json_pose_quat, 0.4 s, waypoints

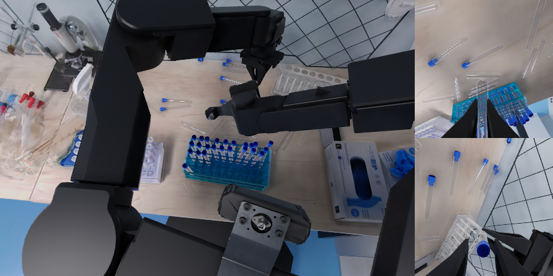R 557 81 175, 78 16 -60, 48 47 74, 29. L 625 64 152, -27 -8 -96, -24 -96 14, 10. Base. Camera 160 35 722, 39 17 -91, 33 -94 -4
{"right": {"position": [0.557, 0.081, 0.175], "rotation": [0.341, 0.427, 0.787, 0.286], "gripper": 0.029}, "left": {"position": [0.625, 0.064, 0.152], "rotation": [0.056, 0.982, -0.128, -0.129], "gripper": 0.010}, "base": [0.000, 0.000, 0.000]}

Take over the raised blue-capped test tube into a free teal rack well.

{"right": {"position": [0.563, 0.080, 0.173], "rotation": [0.342, 0.427, 0.787, 0.286], "gripper": 0.000}, "left": {"position": [0.625, 0.064, 0.151], "rotation": [0.055, 0.982, -0.129, -0.129], "gripper": 0.000}}
